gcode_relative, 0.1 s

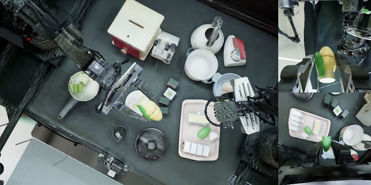R 31 -210 136, -11 26 -96, 78 62 8, 28. L -94 -4 237, -20 -98 1, 98 -20 -1, 40. Camera -114 17 717, 10 5 -99, 46 -89 0

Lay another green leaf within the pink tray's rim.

T1 G91 G1 X0.4 Y-1.8 Z-20.7 A0.0 B0.0 C0.0 S0.0
T2 G91 G1 X0.0 Y0.0 Z0.0 A0.0 B0.0 C0.0 S0.0
